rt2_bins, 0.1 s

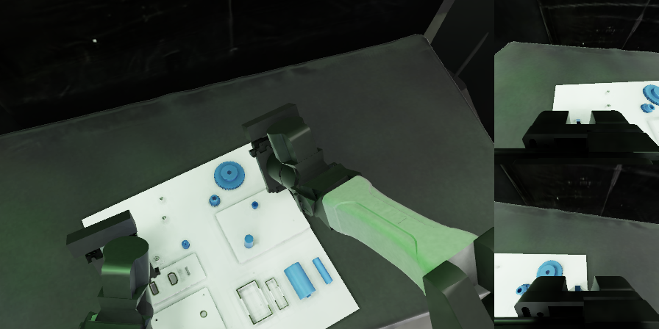R 463 -145 35, 70 13 -70, 18 -98 -1, 9. L 385 144 41, 79 8 -61, 11 -99 1, 6. Camera 166 9 772, 40 -15 -90, -32 -95 1

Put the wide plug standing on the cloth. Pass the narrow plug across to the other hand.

0 128 128 136 129 124 128 236 128 128 137 125 123 128 247
